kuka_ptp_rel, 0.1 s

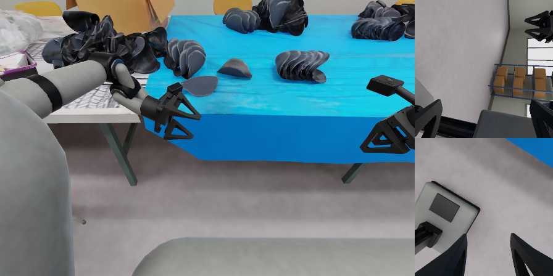R joints -77 98 -74 -127 72 52 -22, 361 -294 156, 26 26 -93, 52 -85 -9, 44. L joints -53 45 -48 -78 69 74 -71, 457 100 115, -26 -91 -31, -19 -27 95, 89. Torso joints 520. Base. Camera 64 59 483, 69 0 -72, 1 -100 0

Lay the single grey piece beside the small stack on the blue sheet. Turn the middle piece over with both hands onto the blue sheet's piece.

R: PTP_REL {A1 -0.09, A2 0.09, A3 0.10, A4 0.31, A5 0.73, A6 0.04, A7 0.09}
R: GRIP(37.2)
L: PTP_REL {A1 -0.09, A2 -0.03, A3 -0.01, A4 0.61, A5 1.82, A6 0.00, A7 1.07}
